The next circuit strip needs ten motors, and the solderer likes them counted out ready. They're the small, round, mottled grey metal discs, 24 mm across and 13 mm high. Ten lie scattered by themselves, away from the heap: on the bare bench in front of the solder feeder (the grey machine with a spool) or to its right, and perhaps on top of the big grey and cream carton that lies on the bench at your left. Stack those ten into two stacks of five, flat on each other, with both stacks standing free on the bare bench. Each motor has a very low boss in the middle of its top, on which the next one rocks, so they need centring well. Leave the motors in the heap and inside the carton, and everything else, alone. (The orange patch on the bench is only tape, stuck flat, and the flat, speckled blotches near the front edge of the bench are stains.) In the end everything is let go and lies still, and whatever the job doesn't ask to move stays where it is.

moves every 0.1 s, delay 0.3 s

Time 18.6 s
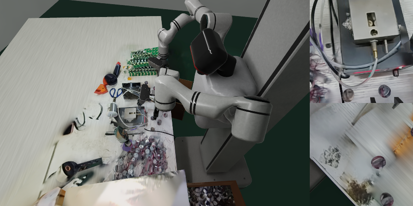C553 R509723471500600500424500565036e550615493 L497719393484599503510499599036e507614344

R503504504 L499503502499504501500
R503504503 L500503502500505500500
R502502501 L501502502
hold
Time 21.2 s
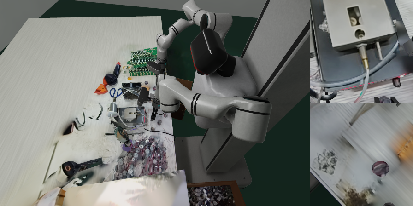C553 R507729469500600500424500565023e548621491 L494729395483598504519500598023e511622347

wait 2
R499490499 L502493498
R499480498 L503487495
R491480490 L503482491
R487485482 L505482489
R489492484 L501489493
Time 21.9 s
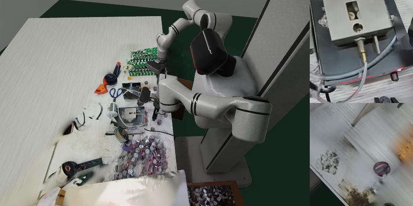C553 R507726468500600499424501565023e547620491 L497727395484599504519500598023e510620346

R491495486 L501492492
R491495485 L506493491
R490494483 L506494491e496501491
R493496488 L502495493e497503492
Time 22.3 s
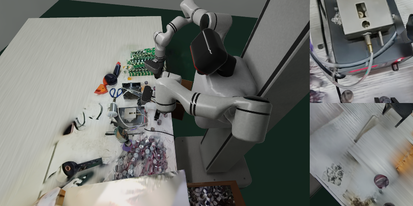C553 R504722463500600500425500566023e543619491 L500722392483599504519499598023e507616343

R494500491 L502499495
R495503492 L500502496
R496503493 L500503496
R497502495 L500502497
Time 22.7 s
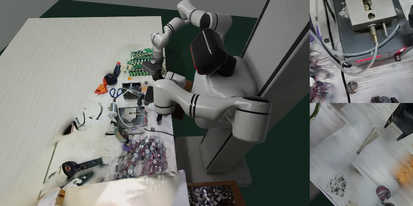C553 R501720457500600500424500566023e539620489 L503720389483598504519500598023e506616340

R497502496 L500502498
R497502496 L500502497
R497502496 L501502497
R497502496 L501502498
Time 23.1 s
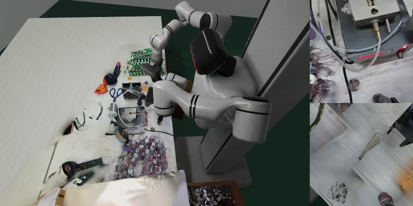C553 R500722455500600500424500565023e537622488 L504721388483598504519500598023e506617340

R498501498 L499502499
Le501506497
Le501506497
hold
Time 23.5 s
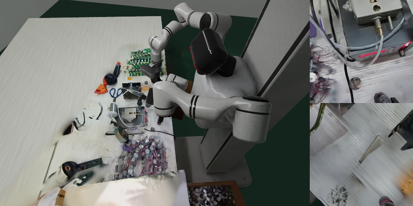C553 R499722453500600500424500565023e536623487 L505722387483598504519500598023e506617339

hold
hold
hold
hold
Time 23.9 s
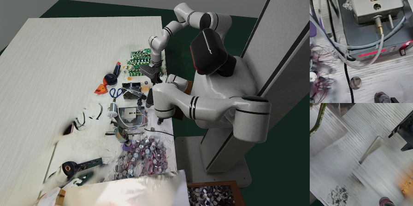C553 R499722454500600500424500565023e536623487 L505722387483598504519500598023e506618339

R500502500
R500503500 L499501500
R500502499
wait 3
R500500500500500500515 L500501500500500500515
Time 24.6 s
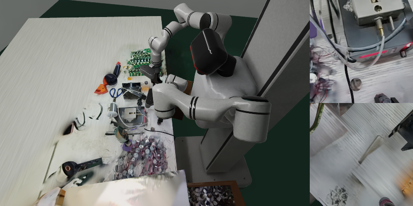C553 R499723454500600500424500565023e536623487 L504722387483598504519500598023e506619339

R500500500500500500515 L500501500500500500515
R500500500500500500512 L500501499499500500512
R500500500
hold
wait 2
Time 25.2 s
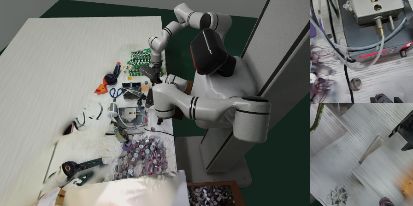C553 R499723454500600500424500565036e536623487 L504723387483598503519500598036e506619339

R500493500 L500497500
R500485500 L500494500
R490482504499498501500 L499490501
R482485507498496501500 L498488500
R477491509496492502500 L496488500
R477496507494488503500 L494488499
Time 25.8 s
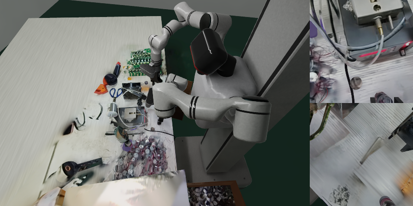C553 R498719453500600499423501564036e536621487 L505721387483599503519501598036e506617339

R479499507493487503500 L490493497501499499500
R481500505492487503500 L486498496500498498500
R482501505493487503500 L486502495500496496500
R484503503492487503500 L488504495500495495500
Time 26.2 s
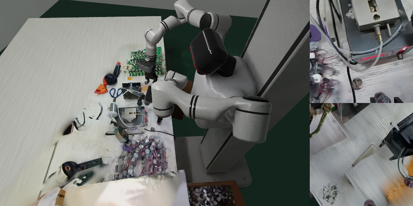C553 R488717457497599489411503546036e535619488 L502717386484599503519500598036e504615337

R483505501492487503500 L490507493500493494500
R483506501492487502500 L493508493500493493500
R484505500492487502500 L497509492499494493500
R485505499493489502500 L500509493500495494500
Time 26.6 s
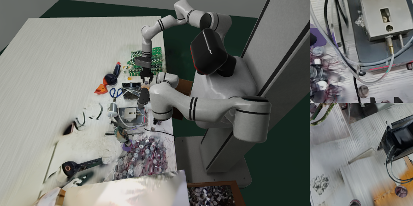C553 R482718459497598480404502528036e533621486 L498719384490599501514500599036e504616335

R489504498495492501500 L502508495500496496500
R491504497496495501500 L501506498500498498500
R492504498497496501500 L502505500500499498500
R493504499498497501500 L502504499
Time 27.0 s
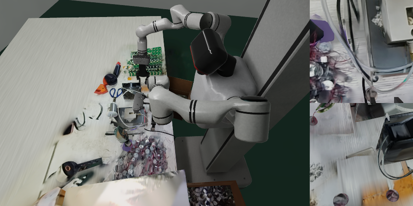C553 R477721460499596471401502510036e528624482 L496722381497600500507500600036e504619333

R494502498498498501500 L501503499
R495502498498498500500 L501503500
R495502498 L500504499
R495502497498498500500 L500504499500499499500
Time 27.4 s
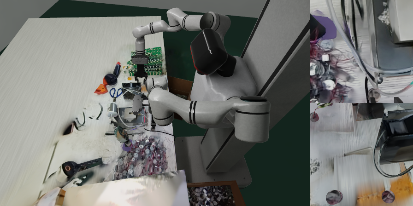C553 R474723461499595468400500505036e523626478 L497723380499600500506500600036e504620333

R496502498498497501500 L500503499
R497501497 L501502500
R498500497
R498499498
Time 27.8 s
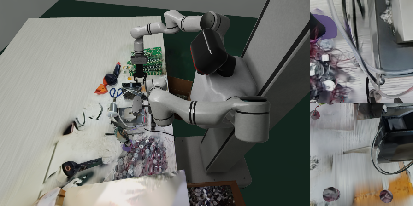C553 R473724461500594467400500502036e520627475 L496725380499600500505500600036e505621333

R498499498
R499499498
hold
hold
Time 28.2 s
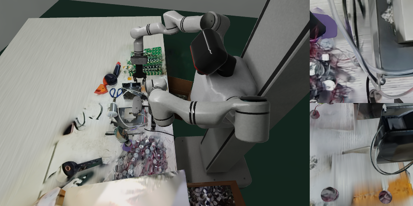C553 R472724461500594466400500501036e519627474 L497725380499600500505500600036e505621333

hold
hold
L499501500
L497503500
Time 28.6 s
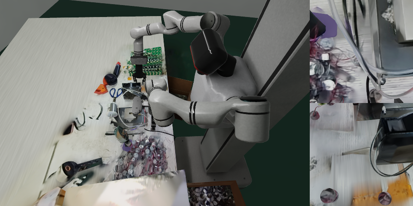C553 R472724460500594466400500501036e519627474 L497725380500600500505500600036e505621333

L497504499
L498504499
L498503499
L499503499
L500502499
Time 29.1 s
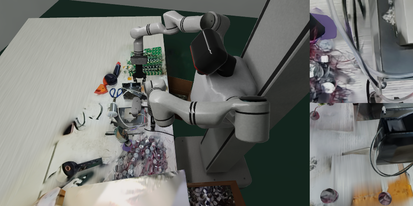C553 R472724460500594466400500501036e519627474 L496726380500600500505500600036e505622333

L500503499
L500500500
hold
hold
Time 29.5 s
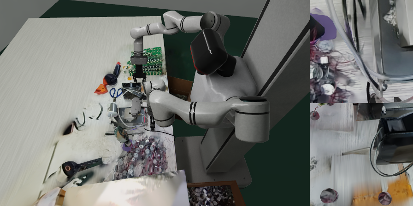C553 R472724460500594466400500501036e519627474 L495727380500600500505500600036e505622333

hold
L500500503
L500500507
L501500512
L502500514
L503500514
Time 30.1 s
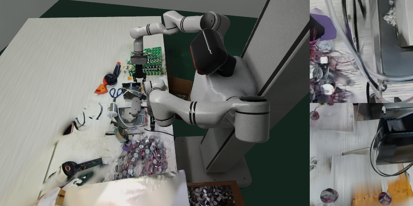C553 R472724460500594466400500501036e519627474 L495727381500600500504500600037e506622335

L502500512
L502497507
L502494503
L501494500500492500500
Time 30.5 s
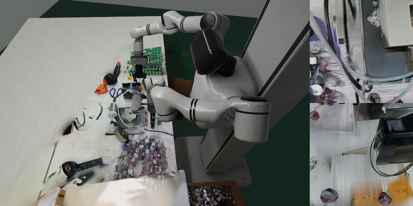C553 R472724460500594466400500501036e519627474 L495727386500600500504500600037e507622339

L499495498500484501500e496491499
L500496497500482501500e496491498
L500496497500483500500
L500497496500483500500
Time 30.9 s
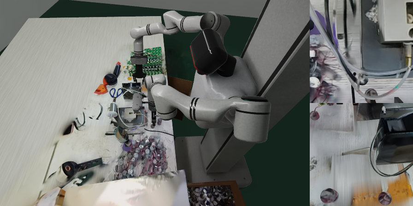C553 R472724460500594466400500501036e519627474 L497725387500600500492500600037e507621339

L501498496499482500500
L500499495499482501500
L500500496500482501500
L499500497500491501500
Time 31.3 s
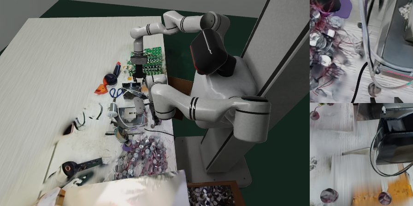C553 R472724460500594466400500501036e519627474 L498724386501600500465500594037e506620338

L497500497
L497500498
L497500498
L497500498
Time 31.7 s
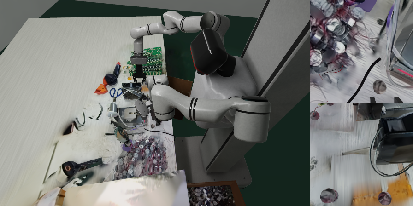C553 R472724460500594466400500501036e519627474 L499724385500600501451500587037e506619337

L497500498
L498500499
hold
hold
R500503495 L495503497497500505500
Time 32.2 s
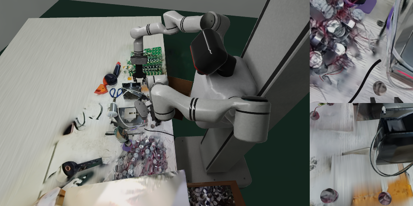C553 R472724460500594466400500501036e519627474 L498724385500600500451500587037e506619338

R500506492 L492505494495500509500
R501507492 L498504497496502507500
R502506494 L499504499497502505500
R501505495 L498505499497501504500
R502505495 L499505499498501504500
R501505495 L499504498498500504500
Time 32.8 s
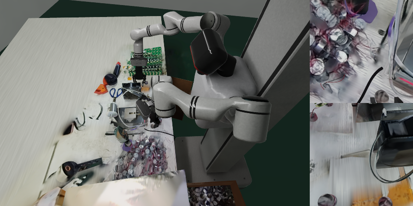C553 R472726457499594466400500502036e520628474 L495726382489599494451500587037e507619341

R501503498 L500502500
R501503498 L501503501
R501504497 L501504501
R501505497 L502506501
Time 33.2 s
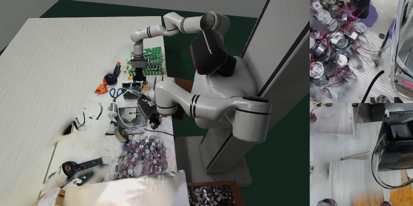C553 R472727456499594466400500502036e520629474 L494727382485598492450499587037e508620343

R501504498500500499464 L502504500500501499463e502508498
R501502499500500500464 L502502500500501499463e501506498
R500501498500499500476 L502501501500500500477
R501501501500500500478 L502500501500500500478
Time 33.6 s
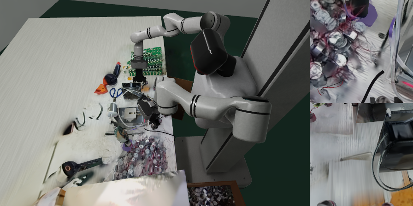C553 R472728456499594466400500502024e520629473 L494729382484598492451500587024e509621343

R500501500500500500478 L502500501500500500478
R500501499500500500478 L502501501
L502501501
hold
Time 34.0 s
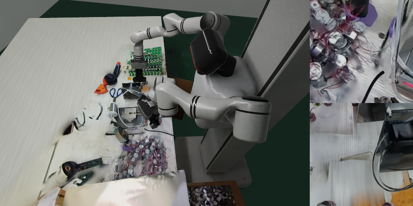C553 R472728455499594465400500502023e520629474 L494729382484598492451499587023e508621343

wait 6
R502491500 L505491502
R504481500 L509482504
R515480504 L506478503500508500490
R525483505 L504479501500516500490
R532487507 L505483501500518500490
R531489507 L505486502500517501490
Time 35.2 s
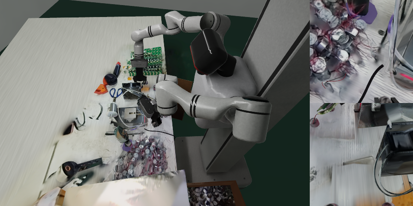C553 R475723454499594465400500502023e525627478 L498724383485598492456500590023e507619342

R519494506 L502492502500510501490
R515495505 L501495503500508501490
R516493502 L503495505500510501490
R518494504 L504495505500510500490
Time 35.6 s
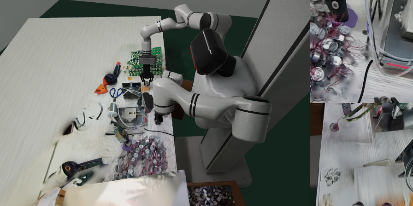C553 R486719455500594465400501501023e536624486 L500718383483599496477500597023e505614341

R512495504 L502496503500507500490e499501497
R509498502 L503499504501505500490e500504498
R508501502 L504502504501505500490
R507502502 L505503504500505500490
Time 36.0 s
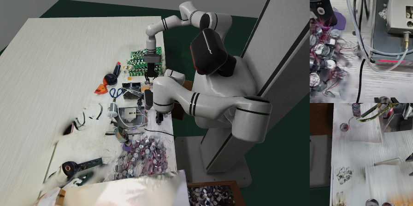C553 R493717456500594465400500501023e542622489 L502717385483598498490500599023e505613341

R506501502 L504503502500504500490
R505501502 L503502503500503500490
R504501502 L502502502500503500490
R504501502 L502502502500503500490
